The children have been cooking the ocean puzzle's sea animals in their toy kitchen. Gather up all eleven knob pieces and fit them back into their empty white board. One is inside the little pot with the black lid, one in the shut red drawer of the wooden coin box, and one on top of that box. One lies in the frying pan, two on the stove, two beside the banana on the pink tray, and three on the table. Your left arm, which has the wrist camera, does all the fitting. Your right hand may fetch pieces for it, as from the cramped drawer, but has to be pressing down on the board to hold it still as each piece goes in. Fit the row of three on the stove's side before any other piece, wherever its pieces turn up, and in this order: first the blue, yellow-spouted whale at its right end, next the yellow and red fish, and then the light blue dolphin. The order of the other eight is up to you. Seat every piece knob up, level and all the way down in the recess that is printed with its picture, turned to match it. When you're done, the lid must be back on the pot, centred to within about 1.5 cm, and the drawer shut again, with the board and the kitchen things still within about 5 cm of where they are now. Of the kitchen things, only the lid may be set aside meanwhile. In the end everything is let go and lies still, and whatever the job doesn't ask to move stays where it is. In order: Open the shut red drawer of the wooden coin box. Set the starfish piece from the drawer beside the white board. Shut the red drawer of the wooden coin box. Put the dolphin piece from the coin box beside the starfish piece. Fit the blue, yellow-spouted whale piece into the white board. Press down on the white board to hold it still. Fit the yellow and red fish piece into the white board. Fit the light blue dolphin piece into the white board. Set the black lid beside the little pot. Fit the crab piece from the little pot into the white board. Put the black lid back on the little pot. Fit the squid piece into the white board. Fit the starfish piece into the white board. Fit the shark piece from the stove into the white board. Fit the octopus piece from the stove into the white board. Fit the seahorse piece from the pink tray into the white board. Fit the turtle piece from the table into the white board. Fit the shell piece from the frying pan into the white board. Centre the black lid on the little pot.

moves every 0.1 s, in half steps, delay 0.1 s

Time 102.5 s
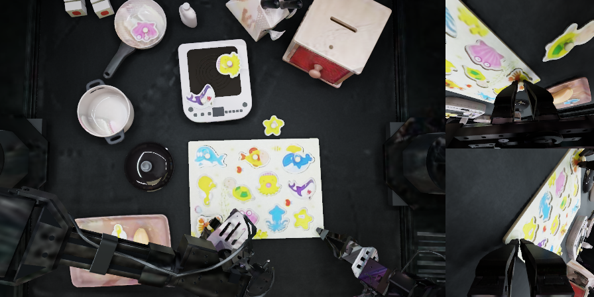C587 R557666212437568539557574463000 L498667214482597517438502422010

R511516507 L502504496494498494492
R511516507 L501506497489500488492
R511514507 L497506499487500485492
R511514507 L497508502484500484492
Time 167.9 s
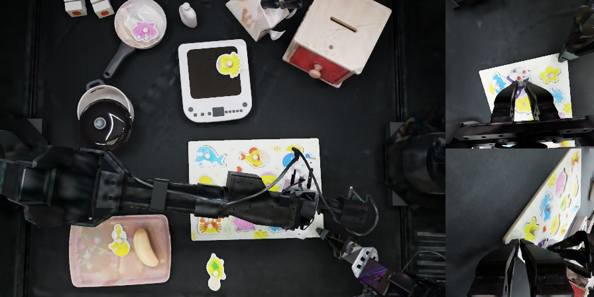C587 R557666212437568539557574463000 L550665235539592508487514402010

R511516507 L509480495
R511516507 L507476496
R511516507 L507476496
R511516507 L507476496
R510516506 L506478494
R510516506 L506478494
R510516506 L505478497
R511516507 L505482497
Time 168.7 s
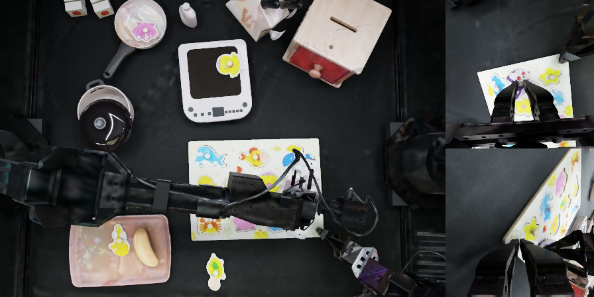C587 R557666212437568539557574463000 L550665235540591508486515402010

R511516507 L505482497
R511516507 L503484501
R511516507 L502486499
R511516507 L500490500
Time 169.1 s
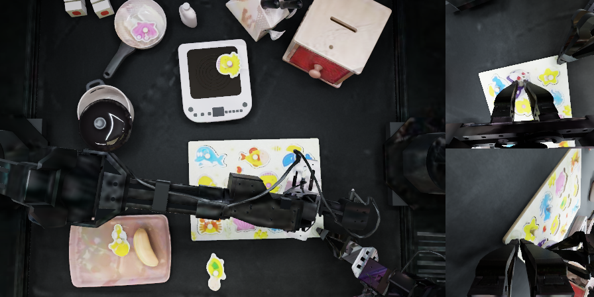C587 R557666212437568539557574463000 L551663235541591508486515402010

R511516507
R511516507
R511516507 L498506501
R511516507 L498504501
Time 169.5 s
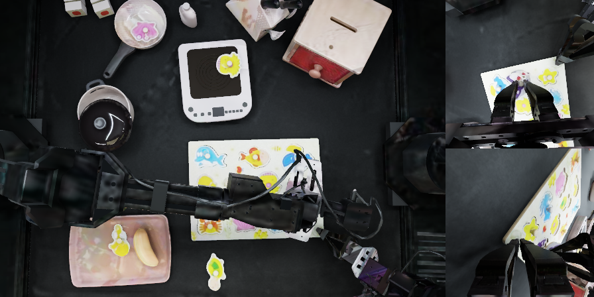C587 R557666212437568539557574463000 L551662235541591508486515402010

R511516507 L498506501
R511516507 L498506501
R510516506 L498506501
R511516507 L498506501
R511516507 L498504501
R511516507 L498506501
R511516507 L498504501
R511516507 L498504501
R511516507 L501508497
R510516506 L502510492
R511516507 L502512492
R511516507 L504514491
R511516507 L503514494
R511516507 L503514494
R511516507 L502514496
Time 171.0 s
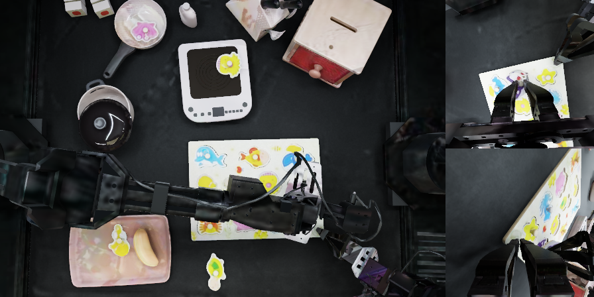C587 R557666212437568539557574463000 L551663234541591508486515402010

R511516507 L502514496
R511514507 L503512498
R510514506 L503510498
R510516506 L502508499
R511516507
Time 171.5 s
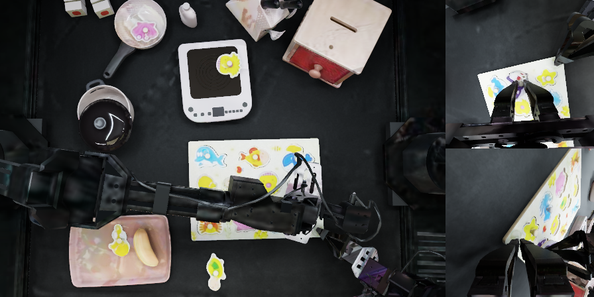C587 R557666212437568539557574463000 L551664233541591508486515402010

R511516507
R511516507
R511516507
R511516507
R511514507 L502504499
R511516507 L502508496
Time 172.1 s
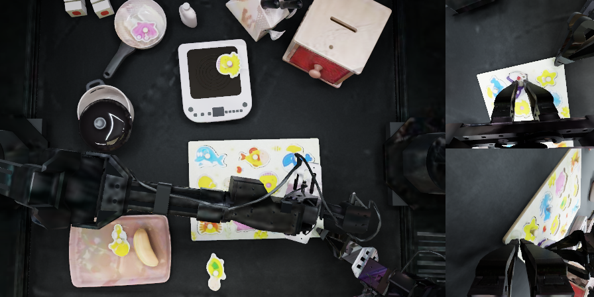C587 R557666212437568539557574463000 L552664233541591508486515402010

R510516506 L502508496
R511516507 L502506496
R511514507 L502504496
R511514507 L504502495
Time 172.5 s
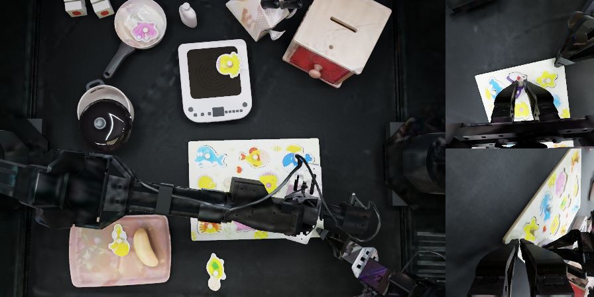C587 R557666212437568539557574463000 L552665233541591508486515402010

R511516507 L503504494
R511516507 L501502495
R511516507 L498504497495502496492
R511516507 L496504498491502489492
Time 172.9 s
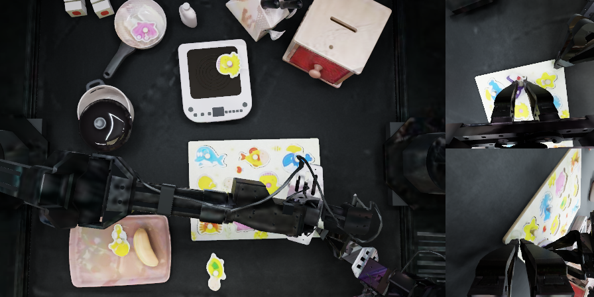C587 R557666212437568539557574463000 L553665233542591508486515402010

R511514507 L495508499487502485492
R511514507 L493508500485500486492
R511512507 L493508500482500485492
R511512507 L493508500481500483492
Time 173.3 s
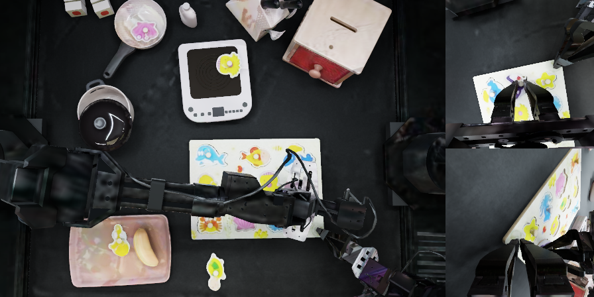C587 R557666212437568539557574463000 L553666233550586501488508401010

R511514507 L491508501484502484492
R511516507 L489510502486502487492
R511516507 L489508502492502493492
R510516506 L491508501
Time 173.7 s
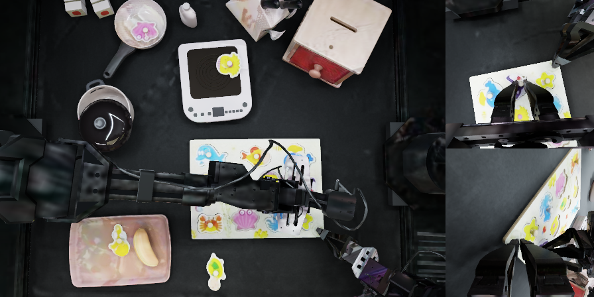C587 R557666212437568539557574463000 L552666233558581494487501401010

R511518507 L491506501
R511518507 L491508501
R511518507 L491506501
R511518507 L491506501
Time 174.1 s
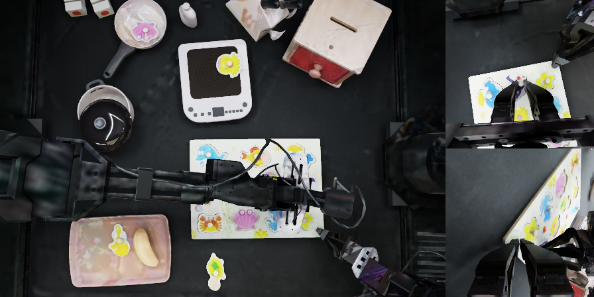C587 R557666212437568539557574463000 L552666233558581493488501401010

R511516507 L491506501
R510514506 L491506501
R511514507 L493504500
R511514507 L494506501
R511514507 L494506501
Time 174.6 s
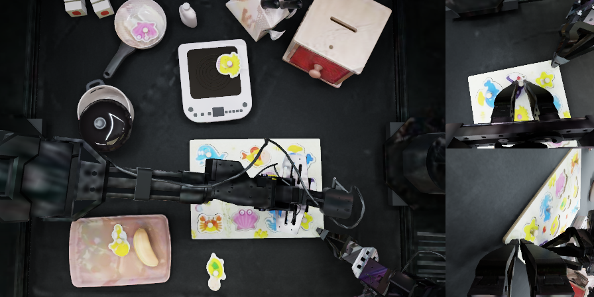C587 R557666212437568539557574463000 L552666233558581493487501401010

R510514506 L496506500
R511514507 L497504502500500500517
R511514507 L497502502500500500517
R511512507 L497488502499498503513
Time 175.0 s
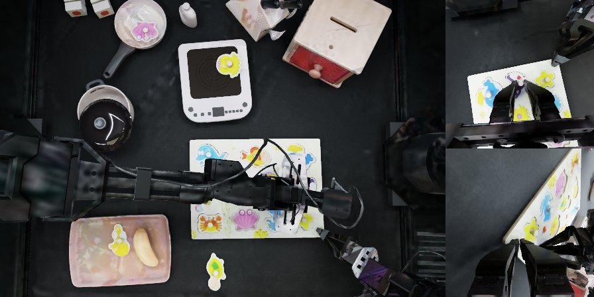C587 R557666212437568539557574463000 L551667233558581493487501401024

R510512506 L501468502
R511512507 L496448514498492501500
R509512508 L493428525497486499500
R511514507 L478422554497478499500
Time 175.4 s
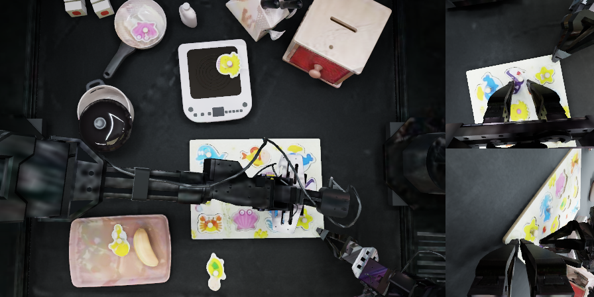C587 R557666212437568539557574463000 L548663234554584494491499400025

R511514507 L460432583498472501500
R511514507 L442444619498460504500
R511516507 L430452639498452504500
R511516507 L423458643498448504500
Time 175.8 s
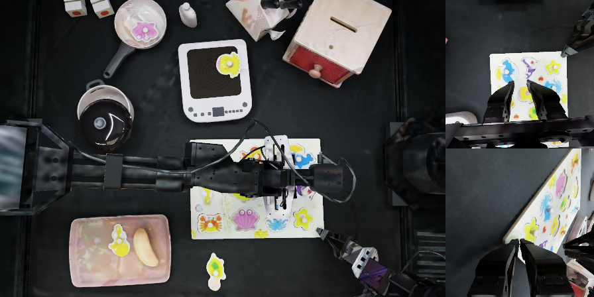C587 R557666212437568539557574463000 L538658249550587503510498401025

R511516507 L421462643500446504500
R509516508 L419468637502446503500
R509516508 L419470637503448501500
R511516507 L419474637504450500500
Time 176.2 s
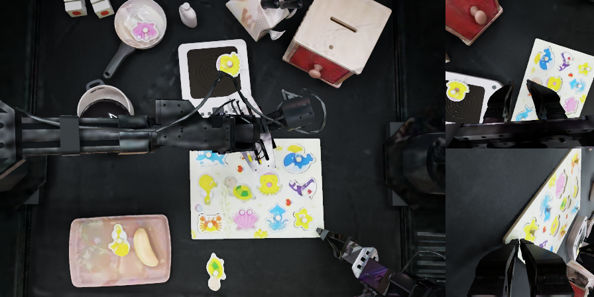C587 R557666212437568539557574463000 L523654272543589517541498409025

R511518507 L419476637506450499500
R511518507 L429480624505458497500
R511516507 L438482609504464495500
R508516507 L454490589504474495500
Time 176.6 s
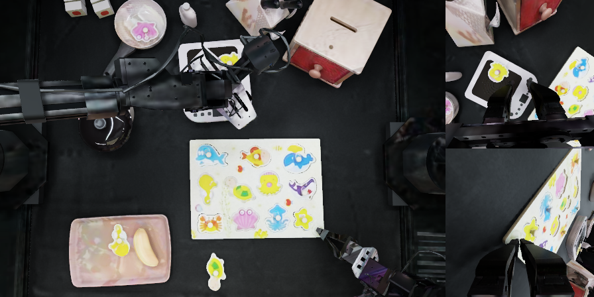C587 R557666212437568539557574463000 L510653292536589529563500423025

R511516507 L466496573504480495500
R511516507 L482500549502488496500
R511516507 L493504532502492496500
R511516507 L500502521502494496500
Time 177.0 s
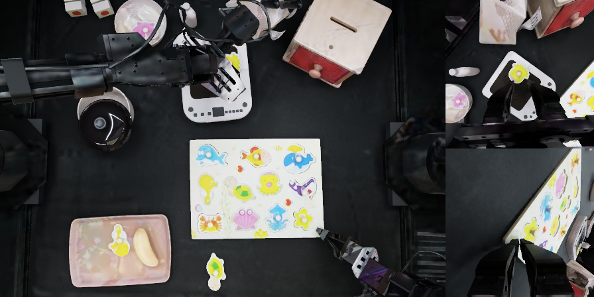C587 R557666212437568539557574463000 L505654301534588534569501428025

R510514506 L503502512
R511514507 L502500511
R511516507 L502502511
R510514506 L503502510
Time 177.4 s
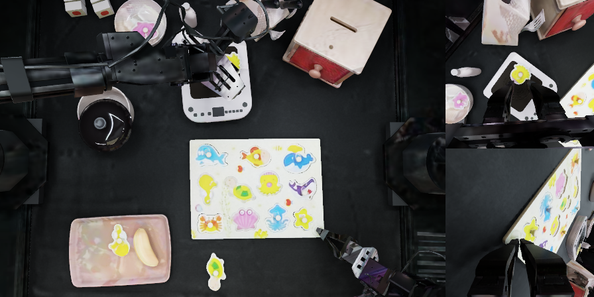C587 R557666212437568539557574463000 L505653301534588534570501428025

R510514506 L502502511
R511516507 L501500509
R511516507 L501500506
R511514507 L502500503
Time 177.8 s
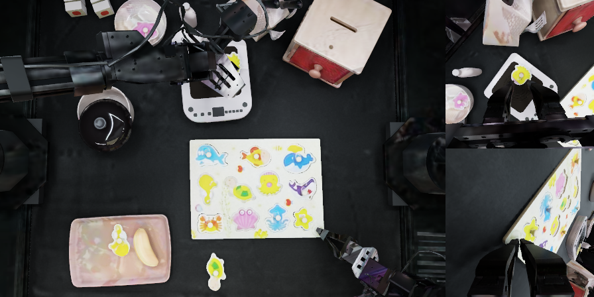C587 R557666212437568539557574463000 L505653302534587535571501429025

R511514507
R511514507
R511514507
R511514507
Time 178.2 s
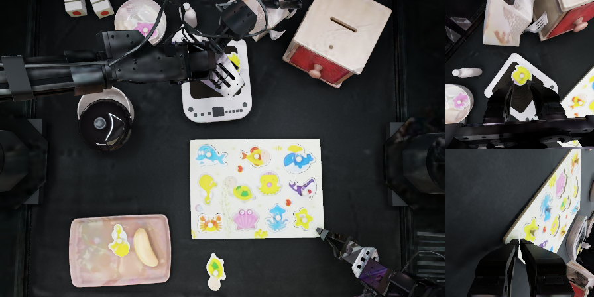C587 R557666212437568539557574463000 L505654302534587535571501429025

R509514508
R511514507
R510514506 L505506501500500500509
R511514507 L511512503500500500509
R511514507 L512520505498500501506
R511514507 L512522509
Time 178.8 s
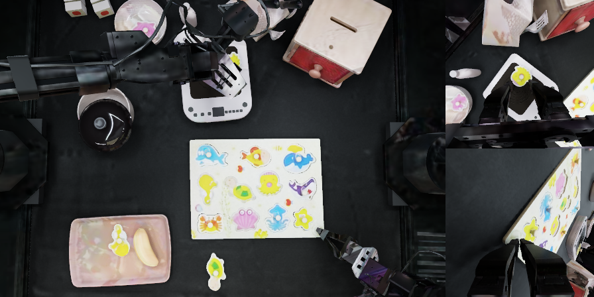C587 R557666212437568539557574463000 L506656303534588535571501429034

R511514507 L511520507
R511514507 L509518508
R511514507 L508514507
R511514507 L506510506
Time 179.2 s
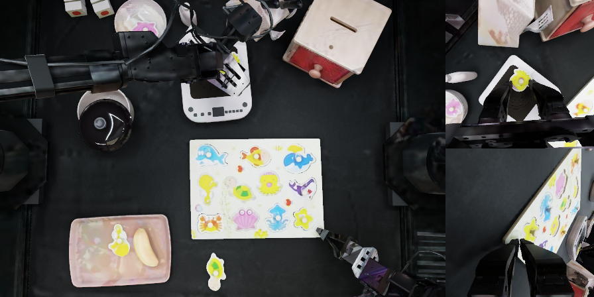C587 R557666212437568539557574463000 L508659304533588534571500430034

R511514507 L504506502
R511514507 L504502502
R511514507
R511514507
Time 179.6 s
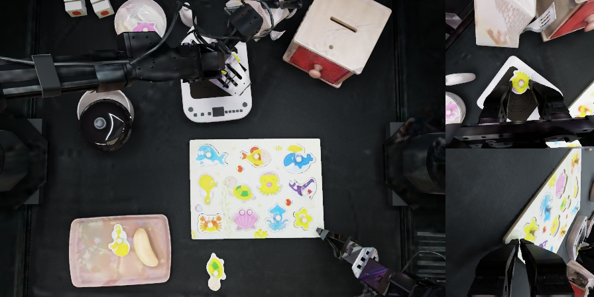C587 R557666212437568539557574463000 L509661304533588534571500430034

R511514507
R511516507
R511516507
R511516507
R511516507
R509516508
R510516506
R511516507 L500498500500500500467
R511516507 L500498500500500500467
R511516507 L500498500500500500480
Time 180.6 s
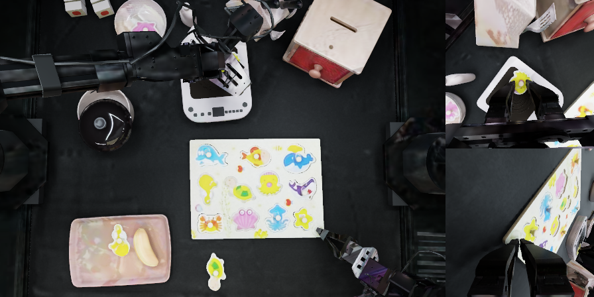C587 R557666212437568539557574463000 L509660305533588534571500430010

R511516507 L500500500500500500491
R511516507 L500498500500500500492
R511516507 L500498500500500500492
R510516510
R511516507
R511516507
R511516507 L500496500
R511516507 L501486497
R511516507 L501474497500504500492
R511516507 L507458484498512504492
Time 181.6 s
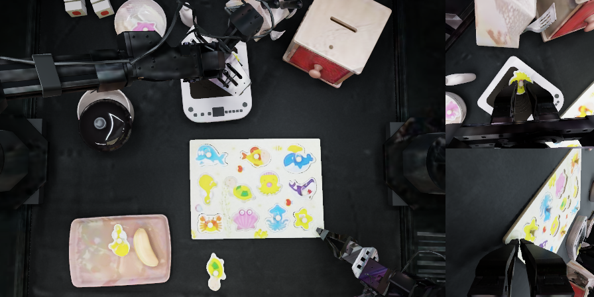C587 R557666212437568539557574463000 L508660304532588534570501429010

R511516507 L512446472497518506492
R511516507 L523448440495532512492
R511516507 L533460409493544516492
R511516507 L546472372488564519492
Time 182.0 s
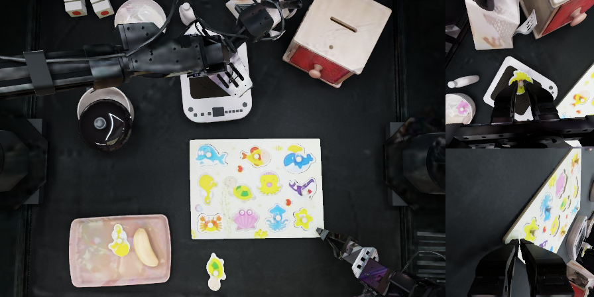C587 R557666212437568539557574463000 L510653299530592526557505418010

R510516506 L551480353484574521492
R509516508 L550494346481582520492
R511516507 L547504346481586520491
R511516507 L548508347478586515492
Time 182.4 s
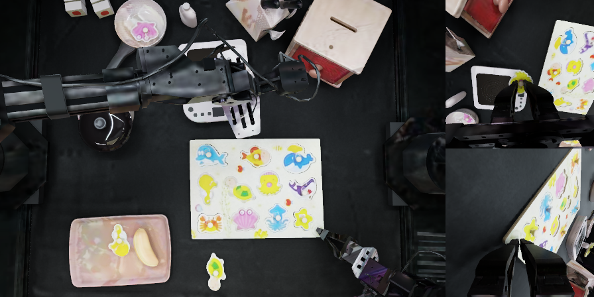C587 R557666212437568539557574463000 L519650275526596505509502400010

R511516507 L545512347475584510492
R510516506 L542516356477576504492
R511516507 L539518367479566500492
R511516507 L531526390483552498492
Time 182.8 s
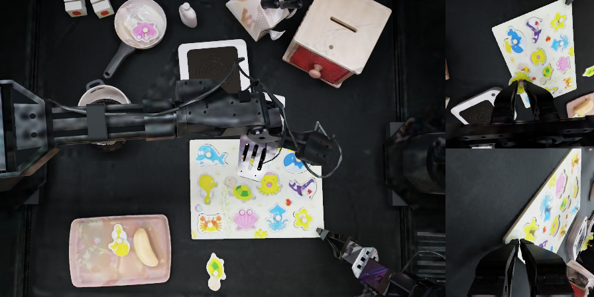C587 R557666212437568539557574463000 L526652252520596482462491408010

R511516507 L524534405485542497492
R509516508 L517544433487532498492
R510516506 L511550452489524497492
R511516507 L504544467493514500492
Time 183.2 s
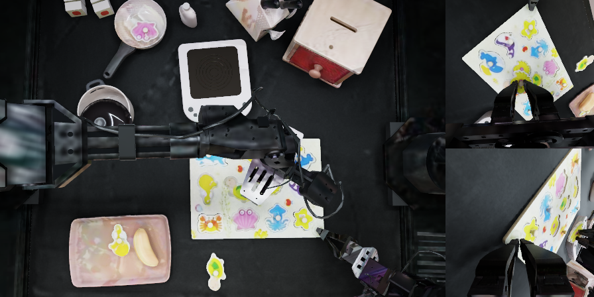C587 R557666212437568539557574463000 L530659241516595472442486419010

R511516507 L502530476496506500492
R511516507 L500516479
R510516506 L501508481
R511516507 L500504479
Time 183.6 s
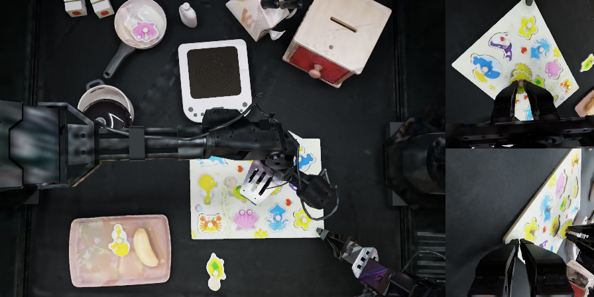C587 R557666212437568539557574463000 L530662241516594471441486420010

R511516507 L501502481
R508516507 L501502481
R511516507 L500502479
R511516507 L498502485
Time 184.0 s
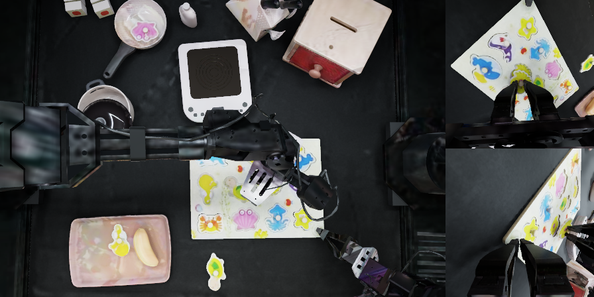C587 R557666212437568539557574463000 L530662240516594470441485421010

R510516506 L498502489
R510516506
R511516507
R511516507
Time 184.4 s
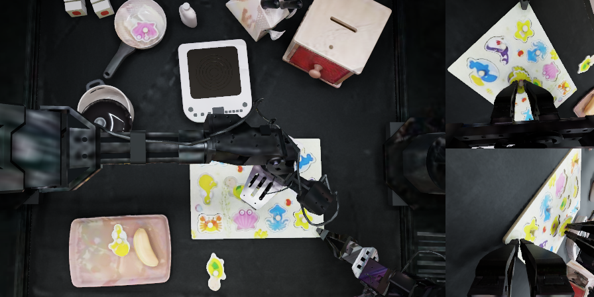C587 R557666212437568539557574463000 L530663238516594470440485421010

R511516507
R511516507
R511516507
R511516507
R509516508
R511516507
R511516507
R511514507 L500506500
R510516506 L503508501498502501492
R511516507 L504512500
R511516507 L508510498
R511516507 L511500498
R510516510 L511496498
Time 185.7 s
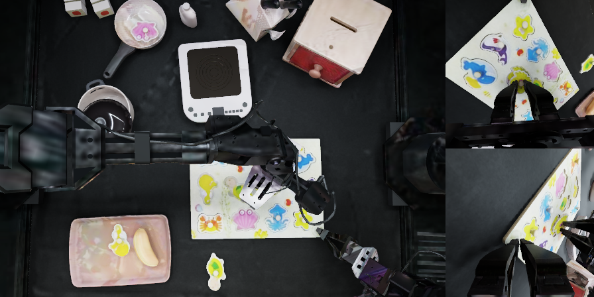C587 R557666212437568539557574463000 L530666238514594469440483422010

R509516508 L511494498
R510516506 L509492499
R510516506 L509492499
R511516507 L509492499
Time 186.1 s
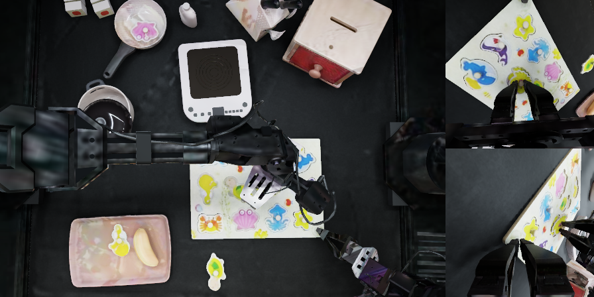C587 R557666212437568539557574463000 L530666238514594469440483422010

R511514507 L506494499
R511514507 L502496499
R511516507
R510514506
R510514506
R511516507
R511514507
R511516507 L503500498
R511516507 L505502497
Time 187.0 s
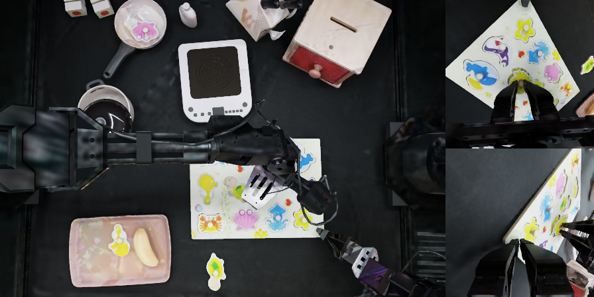C587 R557666212437568539557574463000 L531665238515594469439484422010

R511514507 L506506499
R511514507 L503510498
R511514507 L503508498
R511516507 L503506498
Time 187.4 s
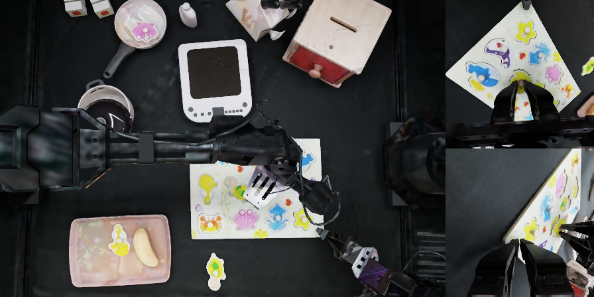C587 R557666212437568539557574463000 L532665238515594469439484422010

R511516507 L503506498
R511516507 L502504499
R509516508 L499508498500500493492
R511516507 L497508499501500486492
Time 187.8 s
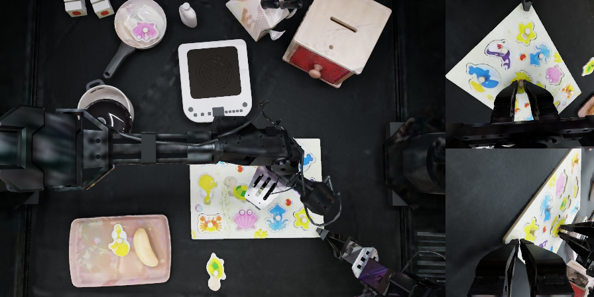C587 R557666212437568539557574463000 L533666237516594469439485423010

R511514507 L496504500500498479491
R511514507 L496506500499498478492
R509514508 L496506500499498478492
R510514510 L493508500500498477492
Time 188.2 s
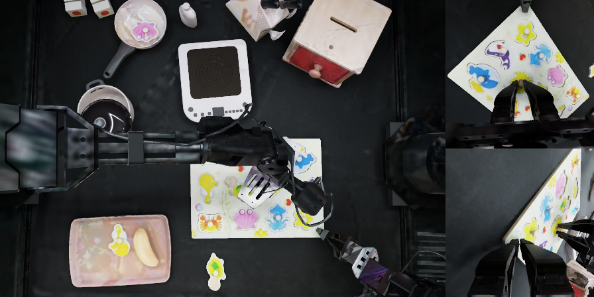C587 R557666212437568539557574463000 L532667237527591468437492423010

R511516507 L493506500499498478492
R509516508 L493508500500498479492
R509518508 L493504500499498487492
R511518507 L494502501500496496492
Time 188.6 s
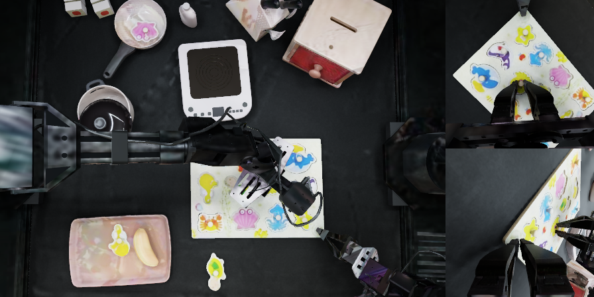C587 R557666212437568539557574463000 L532668237539587468436500423010

R509518508 L493502500
R509516508 L493504500
R509516508 L493504500
R509516508 L493502500
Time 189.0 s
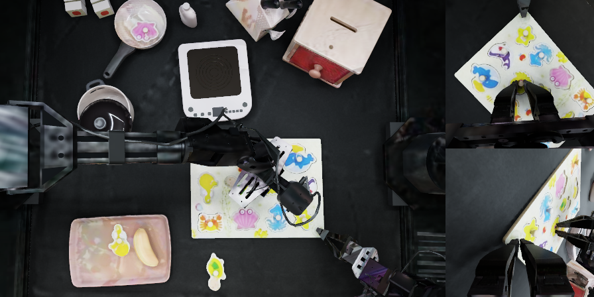C587 R557666212437568539557574463000 L532668237540586469437501422010

R509516508 L494502501
R509516508 L494502501
R511514507 L495504499
R509516508 L496504500
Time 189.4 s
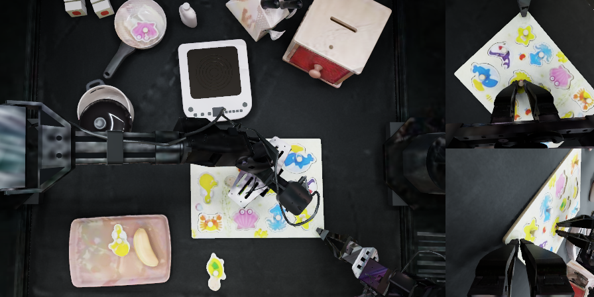C587 R557666212437568539557574463000 L532668238540586469437501422010

R510516510
R509514508 L497502499
R509514508 L497500499498502501525
R509514508 L497498499500502500525
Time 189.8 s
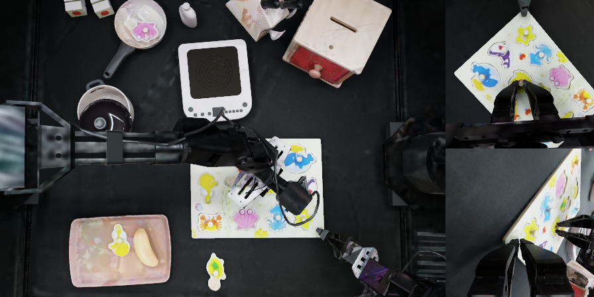C587 R557666212437568539557574463000 L531668237539586469438500422014

R509514508 L497486499500502500520
R511514507 L503472501
R509514508 L493450500507512496500
R510514510 L486432496514522492500
